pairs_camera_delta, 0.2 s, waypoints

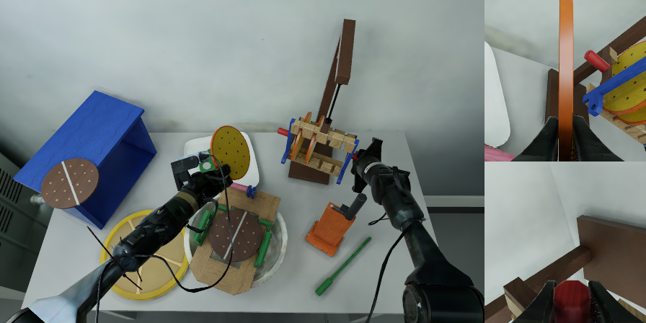R 317 -10 878, 6 -29 96, -28 92 29, 17. L -46 22 788, 51 -47 72, 75 -18 -64, 6. Camera 944, -2 -51 -86

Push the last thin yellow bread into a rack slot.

R: position x=-1 y=-1 z=+0 rotation rx=+0.0 ry=-0.1 rz=+0.3 grip=-17 | L: position x=+34 y=+17 z=-21 rotation rx=-1.7 ry=-4.0 rz=+8.5 grip=-6
